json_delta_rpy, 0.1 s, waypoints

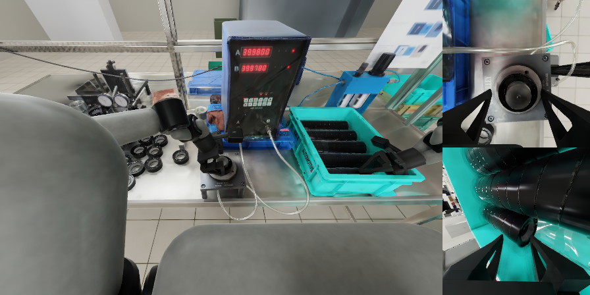R 368 -436 72, 3 70 -71, -3 -71 -70, 51. L 391 59 110, 1 -43 -91, -100 -2 0, 89. Base. Camera 64 59 519, 69 0 -72, -1 -100 0

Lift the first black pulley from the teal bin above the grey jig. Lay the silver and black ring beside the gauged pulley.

{"right": {"position": {"x": 2.1, "y": 10.0, "z": -4.0}, "rotation": {"roll": 0.4, "pitch": 0.4, "yaw": 0.6}}, "left": {"position": {"x": -2.0, "y": 0.0, "z": -8.0}, "rotation": {"roll": -0.2, "pitch": -0.2, "yaw": -0.4}}, "base": {"forward": -0.9, "left": 0.1, "turn_left": 0.0}}
